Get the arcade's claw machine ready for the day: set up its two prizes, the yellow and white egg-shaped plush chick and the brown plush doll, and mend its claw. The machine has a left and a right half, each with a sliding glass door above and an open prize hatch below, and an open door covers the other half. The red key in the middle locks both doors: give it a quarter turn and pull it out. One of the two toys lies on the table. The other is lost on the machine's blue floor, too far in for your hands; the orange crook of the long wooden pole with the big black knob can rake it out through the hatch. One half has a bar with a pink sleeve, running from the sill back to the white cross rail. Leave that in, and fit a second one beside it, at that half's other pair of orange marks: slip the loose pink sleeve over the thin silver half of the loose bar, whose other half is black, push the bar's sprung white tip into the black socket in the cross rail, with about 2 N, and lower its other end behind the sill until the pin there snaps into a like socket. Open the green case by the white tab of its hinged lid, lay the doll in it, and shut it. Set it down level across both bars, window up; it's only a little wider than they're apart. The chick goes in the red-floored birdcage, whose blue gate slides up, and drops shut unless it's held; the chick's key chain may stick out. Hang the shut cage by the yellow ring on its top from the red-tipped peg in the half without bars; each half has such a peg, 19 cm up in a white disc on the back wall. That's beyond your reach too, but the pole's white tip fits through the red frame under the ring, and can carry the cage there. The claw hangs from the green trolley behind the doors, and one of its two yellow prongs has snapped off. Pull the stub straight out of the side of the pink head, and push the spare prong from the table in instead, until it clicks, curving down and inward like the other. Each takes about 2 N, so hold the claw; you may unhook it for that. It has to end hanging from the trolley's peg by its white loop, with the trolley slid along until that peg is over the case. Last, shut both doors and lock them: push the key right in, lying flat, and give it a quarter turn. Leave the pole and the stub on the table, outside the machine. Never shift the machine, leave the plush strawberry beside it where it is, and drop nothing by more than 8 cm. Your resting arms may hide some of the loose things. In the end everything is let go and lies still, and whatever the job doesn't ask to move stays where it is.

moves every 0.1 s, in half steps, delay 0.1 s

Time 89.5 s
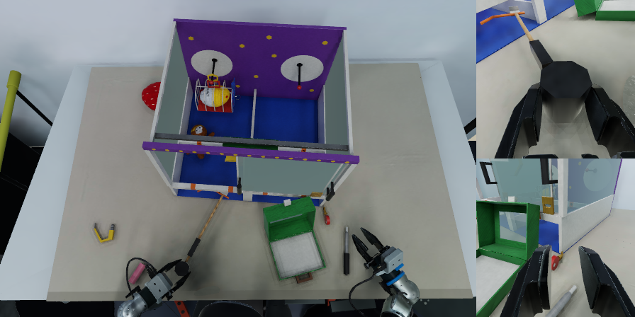C566 R574733302442502582581496558029e574717228 L458748279568534565563519425038e427721206

L538512550491492496490
L546510553492492494490
L545506547492492494490
L545508547492492494490
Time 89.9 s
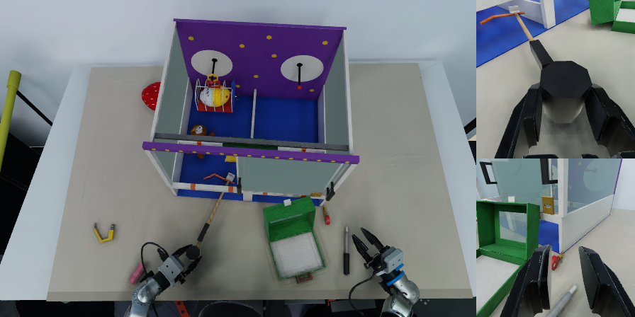C566 R574733302442502582581496558029e574717228 L465750289566533567568513428038e427727215

L550508551491490491490
L545504547495492494490
L536504553495494496490
L531504564497494498490
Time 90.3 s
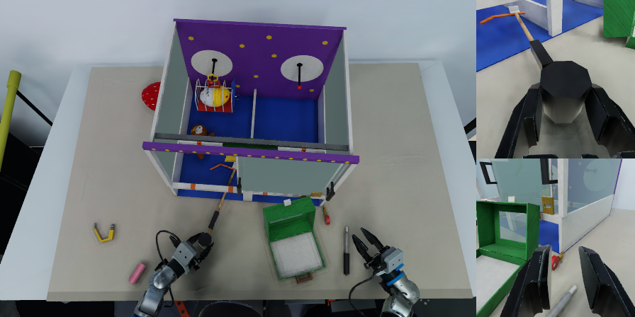C566 R574733302442502582581496558029e574717228 L473751298563533570572506431038e430734224

L524502562497494498490
L520508561496494499490
L520506568497494500490
L518502564500494500490
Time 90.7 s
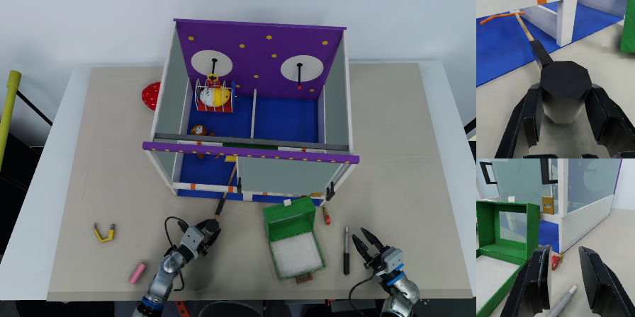C566 R574733302442502582581496558029e574717228 L478751309562533571575503434038e434738234

L517504566499492502490
L515502568500492500490
L512498555502494501490
L508500547502494504490
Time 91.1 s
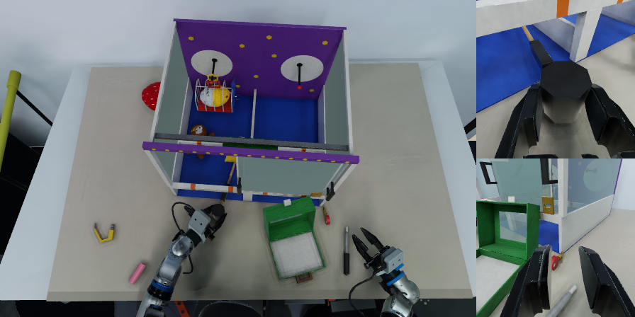C566 R574733302442502582581496558029e574717228 L481752319559533573578500437038e439740244

L509494546505494504490
L509490549505494504490
L505492533505496504490
L506488529506496502490
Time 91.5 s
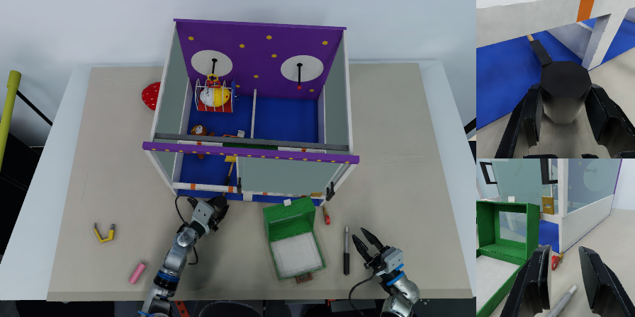C566 R574733302442502582581496558029e574717228 L483753326556534575580500440038e442740249

L506486529506498502490
L508486533506496502490
L509482539508494503490
L510482544508494503490
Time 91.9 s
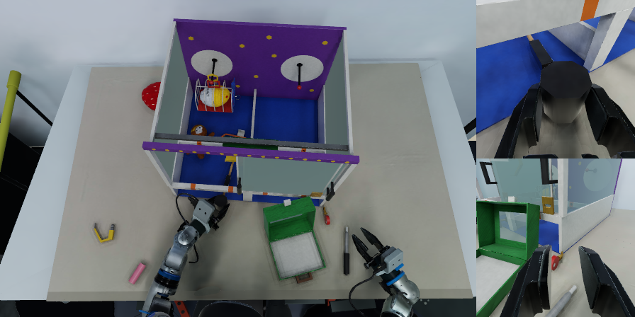C566 R574733302442502582581496558029e574717228 L483754326557534575580500440038e442740250

L500500500500500500490
L500500500500500500490
L494490501
L500494497
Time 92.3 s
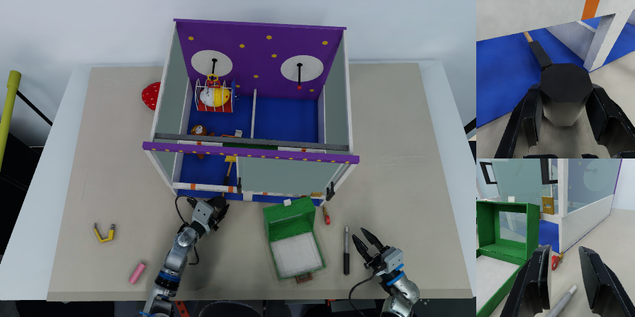C566 R574733302442502582581496558029e574717228 L483754326556533576581498441038e443740249

L501494498
L499496504
L499496504
L499496504
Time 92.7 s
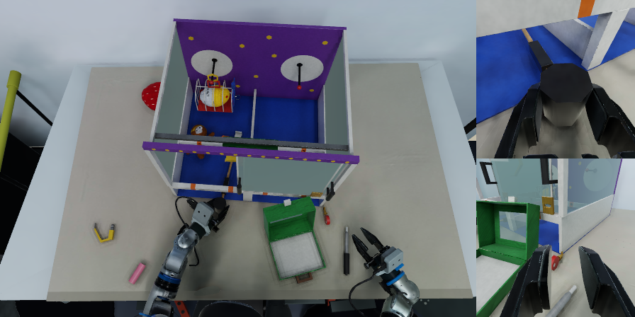C566 R574733302442502582581496558029e574717228 L483754325556533576581498441038e443740248

L502486501503502507490
L505476496506504509490
L509474509507502510490
L514474522510500510490
L512478538512496511490
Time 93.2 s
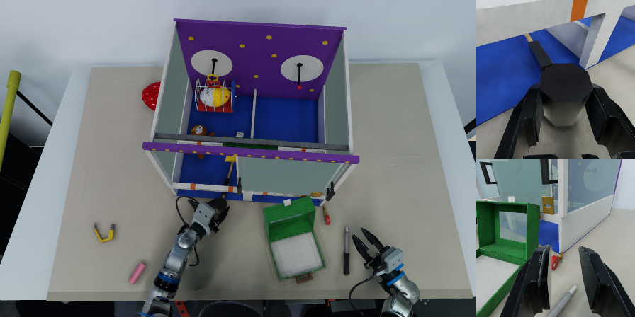C566 R574733302442502582581496558029e574717228 L483752325555536575580502440038e442740249

L512486545510494510490
L502494548511488513490
L496494546511486513490
L486492539511484513490
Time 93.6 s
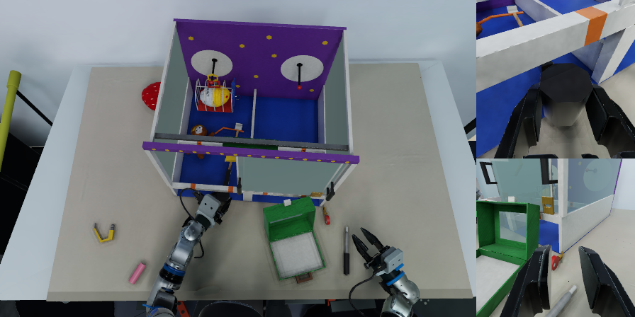C566 R574733302442502582581496558029e574717228 L484751331549536579583509444038e445739254

L481490533512486511490
L486488522510490507490
L490484517509494504490
L489484515508494503490
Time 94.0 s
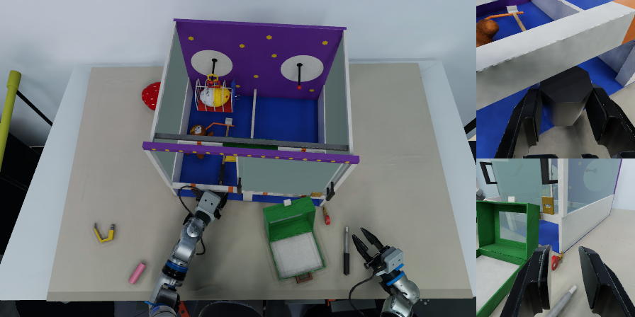C566 R574733302442502582581496558029e574717228 L481753335541537583586516451038e446739256

L487484515508494503490
L487484515508494503490
L489484519504490505490
L491486523503486507490
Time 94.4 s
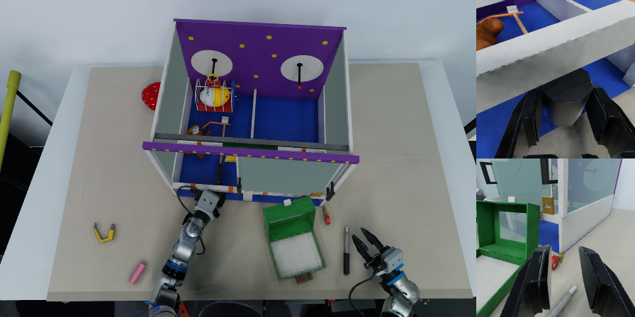C566 R574733302442502582581496558029e574717228 L480752336538537585587518454038e446739256

L493486520504488505490
L498486513505494504490
L497486510
L501486508
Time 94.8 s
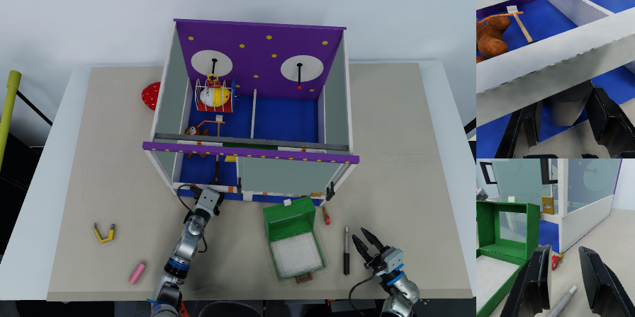C566 R574733302442502582581496558029e574717228 L478752338532538587589519458038e448739257

L501486508
L501486508
L503488507
L504490505
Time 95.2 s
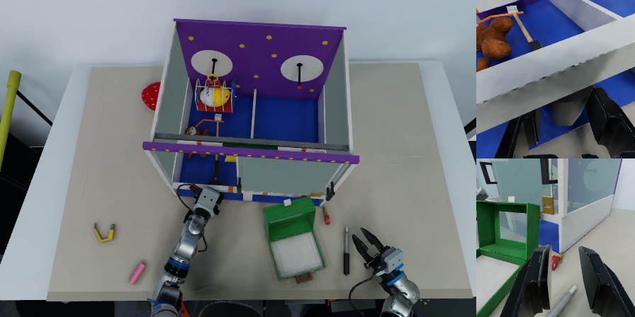C566 R574733302442502582581496558029e574717228 L478752338531538587589520459038e448738258

L503492502
L503494502
hold
hold
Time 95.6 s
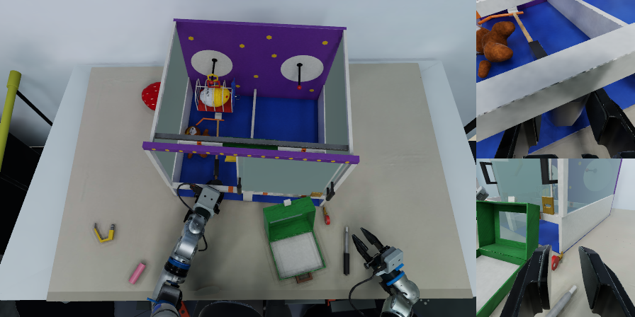C566 R574733302442502582581496558029e574717228 L478751339531537587589521459038e448738258

hold
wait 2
L497500500499500492490
L497500500499500484490
L496502502499500477490
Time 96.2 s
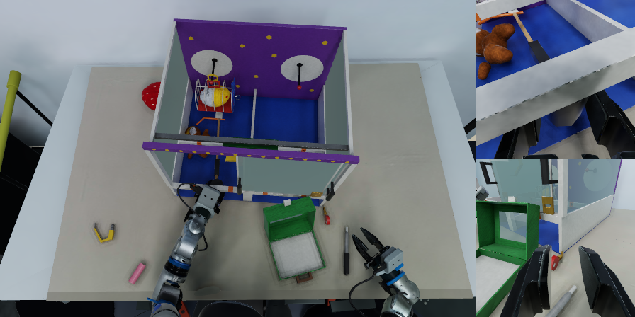C566 R574733302442502582581496558029e574717228 L479750339532536587589519459038e448738258

L493504503498500476490
L490504500496502478490
L487504501497502480490
L482504497497502488490
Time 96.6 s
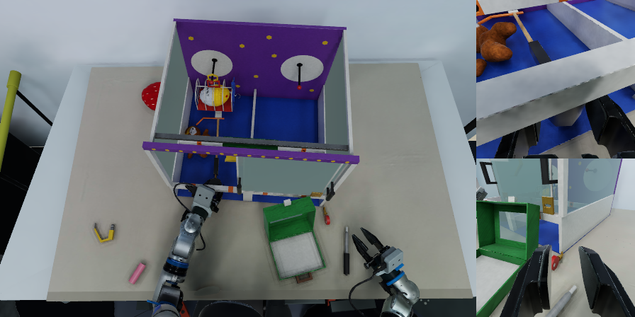C566 R574733302442502582581496558029e574717228 L478750339537532587591508458038e448739257

L478506496496502492490
L484504496
L491504499
L495504487
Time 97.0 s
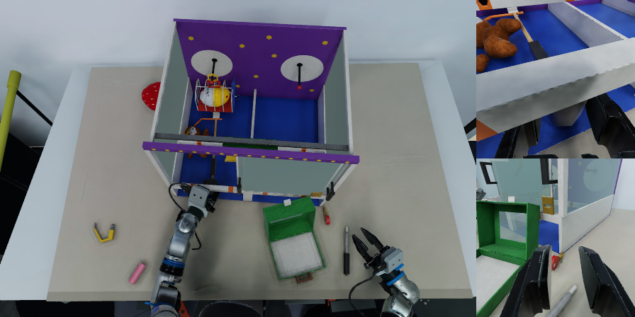C566 R574733302442502582581496558029e574717228 L476751339539532586590504458038e447739256

L493502475
L493500465
L493496465497500500490
L495494467
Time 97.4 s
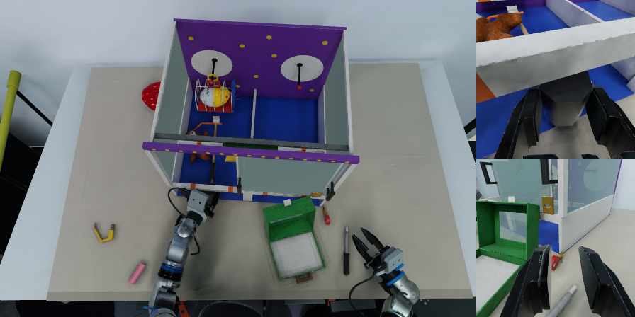C566 R574733302442502582581496558029e574717228 L475751335540533586590503457038e446740253

L495494467
L496496478
L495498489
L500500507498498499490
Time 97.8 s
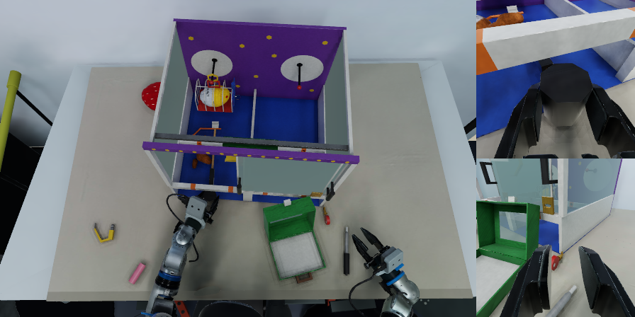C566 R574733302442502582581496558029e574717228 L475751331540533586590503457038e444741250

L503502517497494498490
L505504523496490499490
L508510520494490501490
L509510514494482501490
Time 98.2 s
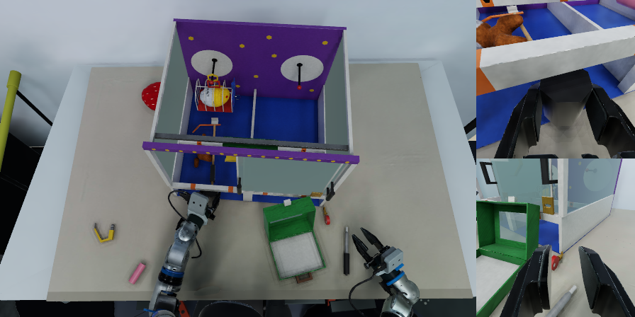C566 R574733302442502582581496558029e574717228 L476749334537532587592502460038e447741252

L513510509496476502490
L508510503496482502490
L499504502498492503490
L493502483499500502490
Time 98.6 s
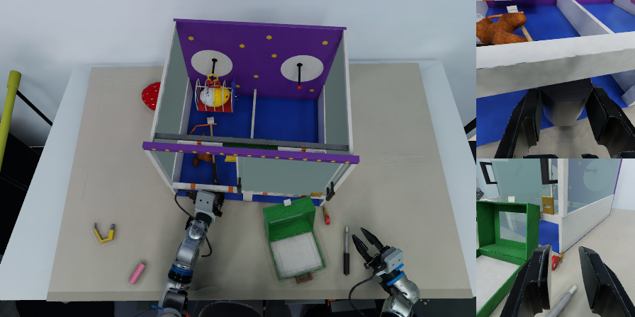C566 R574733302442502582581496558029e574717228 L478750336528534590595501470038e451742253

L491502464500504500490
L491500451500506500490
L490498449500506500490
L490496449501508498490
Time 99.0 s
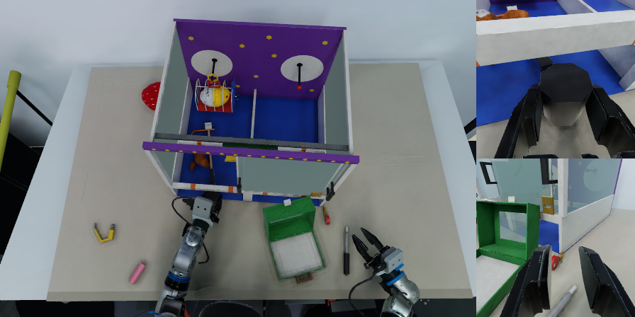C566 R574733302442502582581496558029e574717228 L476751330528535589595502469038e449743248

L491494447501508498490
L488494445501510498490
L486494441501512498490
L482496436501514498490
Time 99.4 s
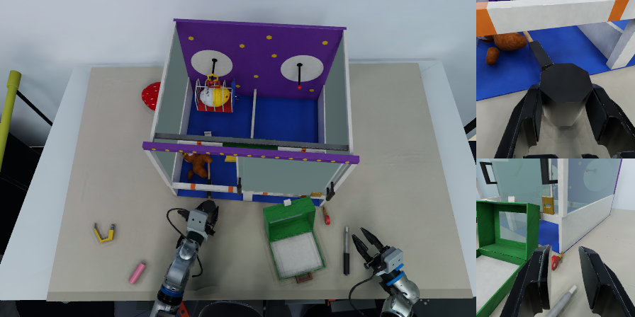C566 R574733302442502582581496558029e574717228 L474751321532535588594503465038e445743240

L482494436501516498490
L490492459501512498490
L491492461501510498490
L491494461501508498490
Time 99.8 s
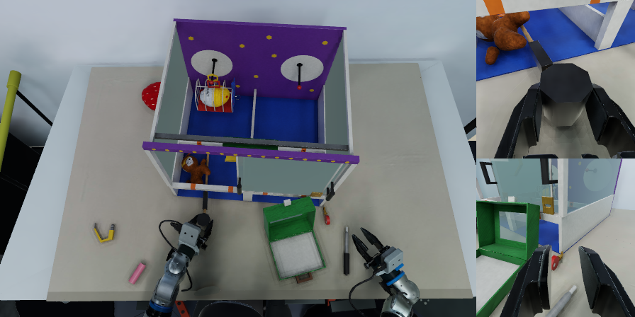C566 R574733302442502582581496558029e574717228 L471751312538535586591503458038e439741231

L487500456501508498490
L493498473501506498490
L492496477501506498490
L492498477
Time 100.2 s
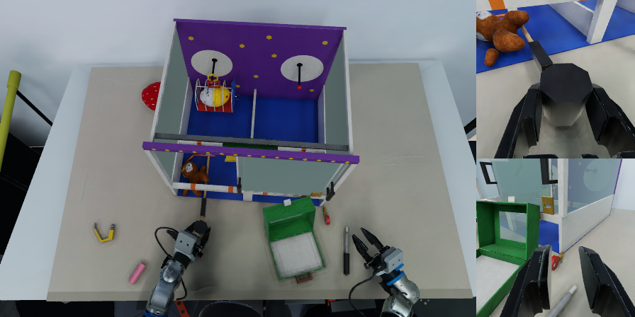C566 R574733302442502582581496558029e574717228 L469751307542534584589503455038e437739226

L491502474498506499490
L495502477
L494502478497504500490
L494502478498504499490
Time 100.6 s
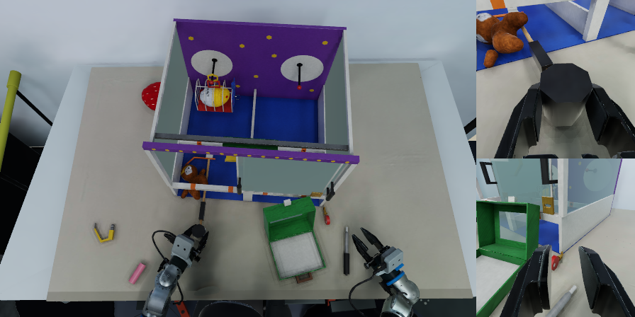C566 R574733302442502582581496558029e574717228 L468750304544533583588503453038e436738223

L494502478
L496502482
L497502488
L499502492
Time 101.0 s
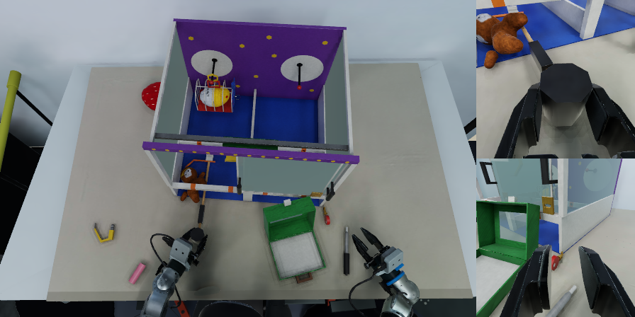C566 R574733302442502582581496558029e574717228 L467750301545533583587503451038e435737220

L499504492
L499504492
L499504492
L497504493
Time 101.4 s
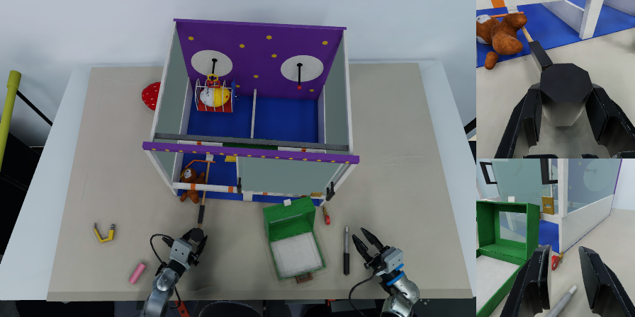C566 R574733302442502582581496558029e574717228 L467750301545533583587503451038e435736220

L498504496
hold
hold
hold
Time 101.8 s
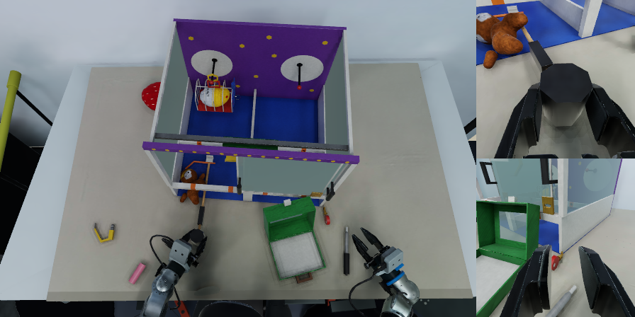C566 R574733302442502582581496558029e574717228 L467750300545533583587502451038e435736219

L490500480499508502490
L480500459497514500490
L472500446497518500490
L471494447500518500490
L465494450500522500490
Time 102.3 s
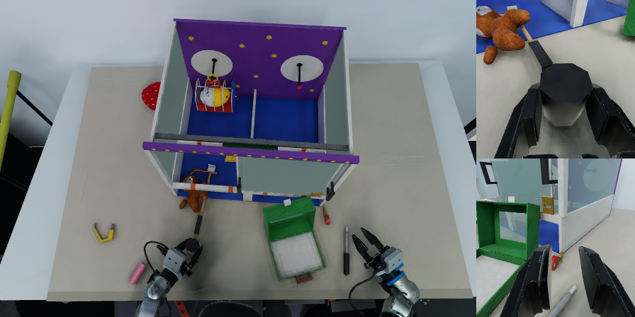C566 R574733302442502582581496558029e574717228 L464751293552536578583501444038e432731213

L458494452503526500490
L452494453503528500490
L449496454503528500490
L443498456500530500490
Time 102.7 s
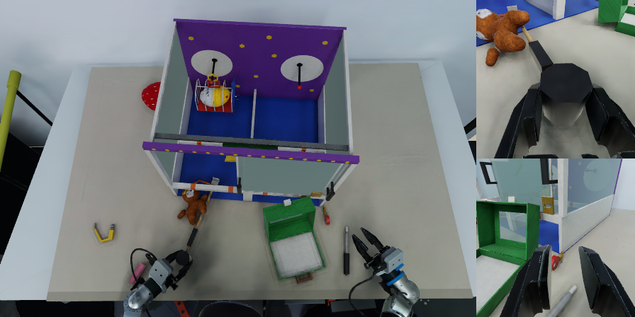C566 R574733302442502582581496558029e574717228 L457750284565535567572501430038e428725209

L439498458500532500490
L438498460500532500490
L440498464500530500490
L456500478498518499490
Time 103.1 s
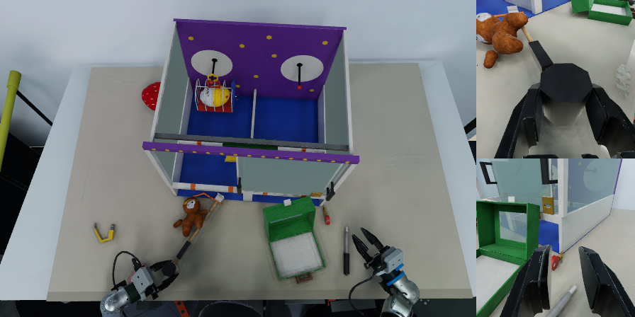C566 R574733302442502582581496558029e574717228 L449750276578535552555502416038e425721210

L461500482498514499490
L465500480498514499490
L465498480499514502490
L473500486499508502490
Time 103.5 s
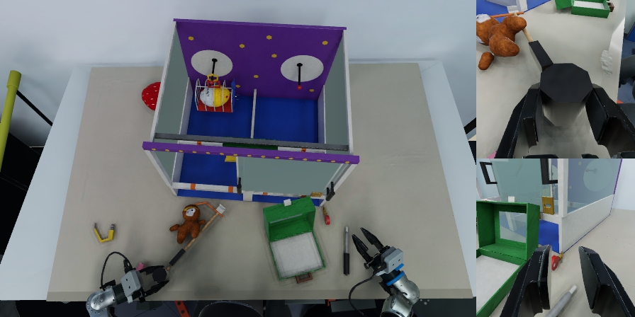C566 R574733302442502582581496558029e574717228 L443750272584535541543501410038e423721214

L482500494e487484508
L487500501e489484505
L498500506
L506502509500492497490
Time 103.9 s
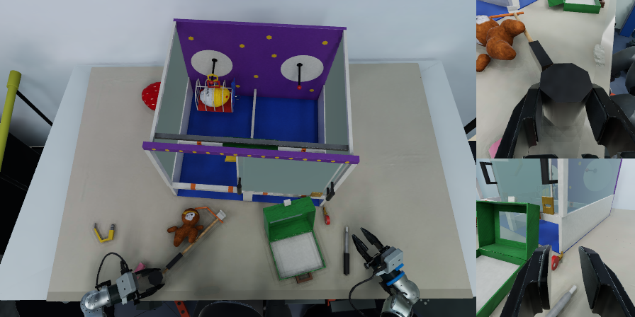C566 R574733302442502582581496558029e574717228 L441750271586536537539502408038e421719215

L507502510498494499490
L509502509
L507504507496496499490e492486501
L509504509e492486501
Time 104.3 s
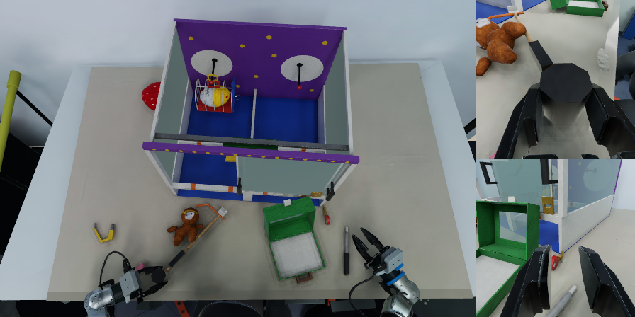C566 R574733302442502582581496558029e574717228 L443750272585535539541502409038e421719215

L505502506
L502500504
L496500502
L494500501
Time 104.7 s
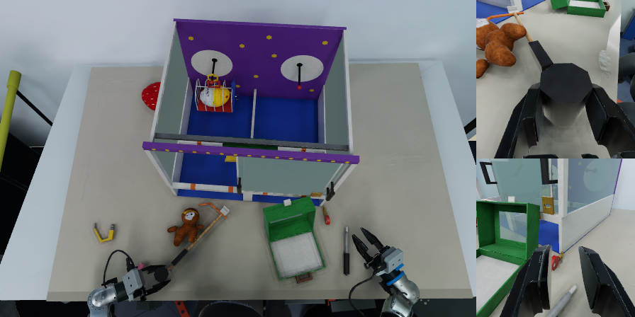C566 R574733302442502582581496558029e574717228 L445750273585535539541501409038e420718216

L493500503
L493500503
L494502501
L494502501
L497502500
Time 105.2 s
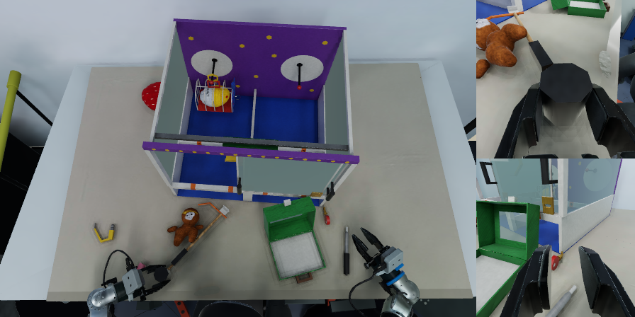C566 R574733302442502582581496558029e574717228 L445750273585535539541501409038e420718216

L497500500
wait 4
L508504506502504501490
L516506509504508501490
L519490504511506495490
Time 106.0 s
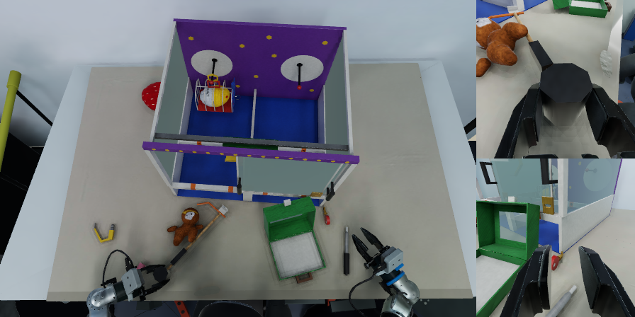C566 R574733302442502582581496558029e574717228 L445750274585535539542501409038e420718216

L516470494514500491490
L516454492518496486490
L515442496522496484490
L489462492517480487490
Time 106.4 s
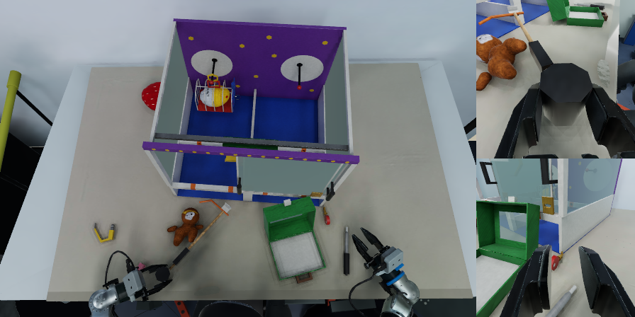C566 R574733302442502582581496558029e574717228 L447746273587527542542505410038e421718214

L460482484509466494490
L441498482506456499490
L436500483506456502490
L433504484504454501490
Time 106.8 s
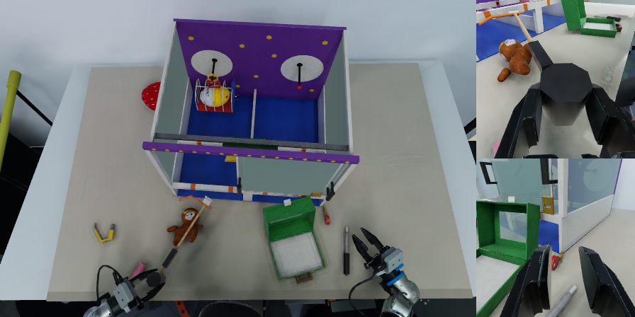C566 R574733302442502582581496558029e574717228 L441743270577522560560507420038e425717206

L432504481503454502490
L436506493502454501490
L438508504499454502490
L453510535494460501490
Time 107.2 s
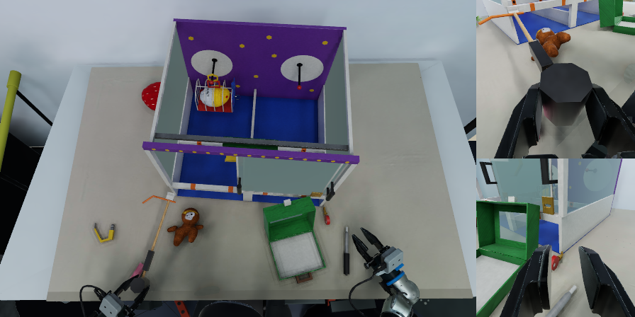C566 R574733302442502582581496558029e574717228 L429744268557522579580509440038e429717201

L468514558490468500490
L488514561492480501490
L499514566492486501490
L504514570490488500490
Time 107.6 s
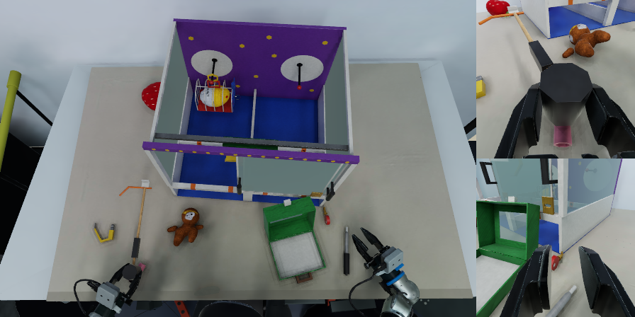C566 R574733302442502582581496558029e574717228 L423746277541525588590507456038e427718203

L508514575488490499490
L508516575488490499490
L507516576487490501490
L506516573489490502490
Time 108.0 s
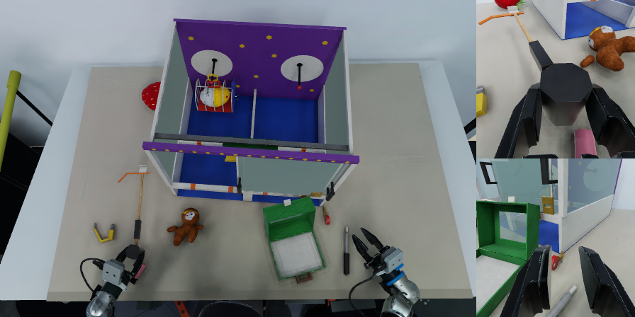C566 R574733302442502582581496558029e574717228 L423747291534530589593505463038e423720211

L506520573488490499490
L507522576488488499490
L502520556490492500490
L501528526494496501490
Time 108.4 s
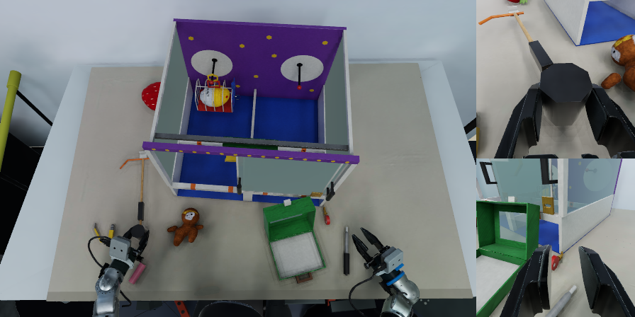C566 R574733302442502582581496558029e574717228 L424750305529535589595502468038e421722221

L501532506
L502520504
L503508502
L504504501499502502538
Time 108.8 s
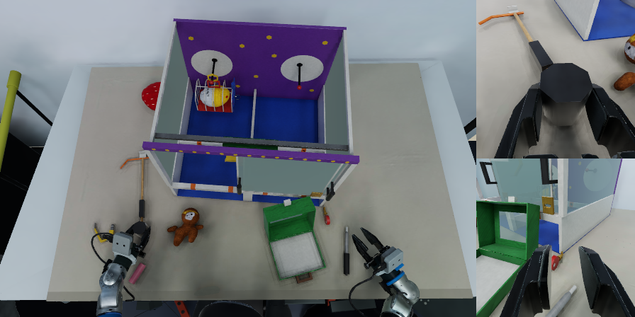C566 R574733302442502582581496558029e574717228 L424754307527536589596501471038e421724224

L504504501499500502538
L504504501499500502532
L504502501500502503512
L506500502
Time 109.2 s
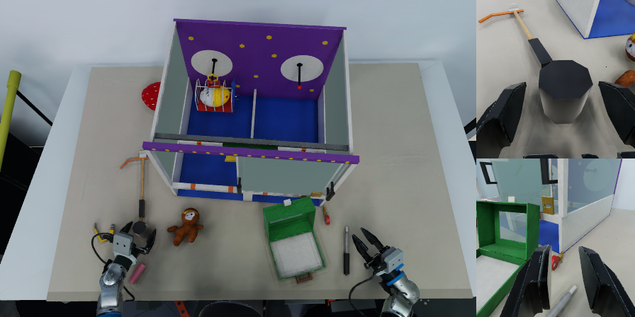C566 R574733302442502582581496558029e574717228 L424754306527537589596501471074e421725224

L504498501
hold
hold
hold
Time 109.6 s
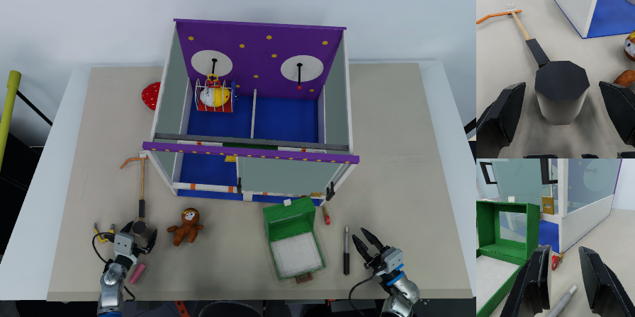C566 R574733302442502582581496558029e574717228 L424754307527537589595502470074e421724224

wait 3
L495478489
L494456478
L491436474
L492428477
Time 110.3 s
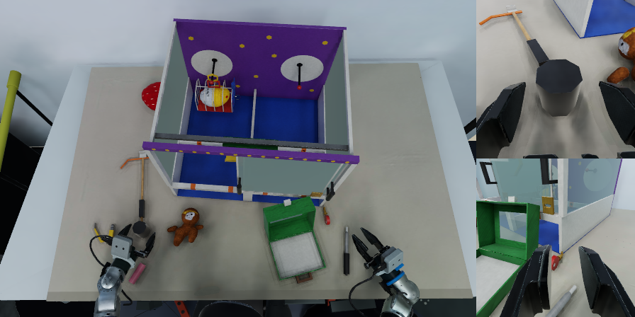C566 R574733302442502582581496558029e574717228 L424751303527538588595503469074e420722221

L523444495505500496500
L555462510505500496500
L573476518504500495500
L577486516
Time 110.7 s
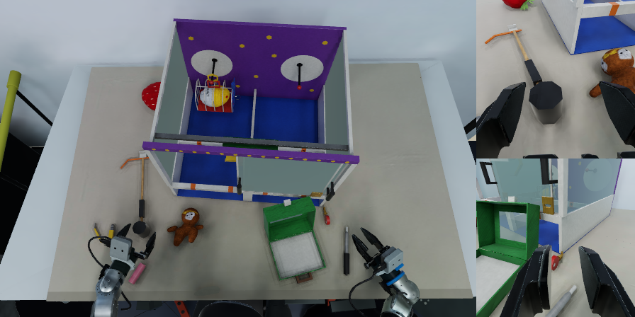C566 R574733302442502582581496558029e574717228 L428742303527535589595503470074e419718218

L580490516501500496500
L579492513
L576500510492500497500
L567506509484498498500
